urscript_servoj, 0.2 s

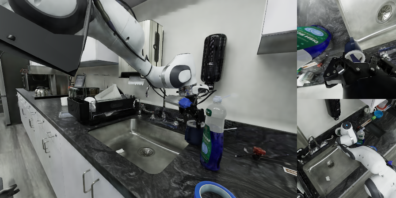R joints -12 55 -4 -63 1 133 11, 809 -227 246, 24 -12 -96, 44 90 0, 82. Camera 204 -410 471, 78 61 -16, 62 -79 3
servoj([-0.2173, 0.9529, -0.0722, -1.1024, 0.0189, 2.3295, 0.1913])
rq_move(20)

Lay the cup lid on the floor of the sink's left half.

servoj([-0.2173, 0.9423, -0.0724, -1.1014, 0.0185, 2.3170, 0.1910])
rq_move(138)
